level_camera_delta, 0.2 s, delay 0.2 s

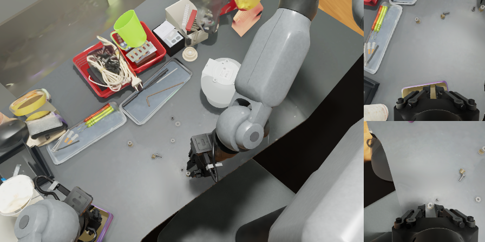R 23 938 216, -32 94 -10, -31 0 95, 21. L -221 865 104, 2 96 27, 82 14 -55, 12. Camera 973, 0 93 37, 100 0 0

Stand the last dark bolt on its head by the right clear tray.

R539457530495492511499 L553499546524451500501
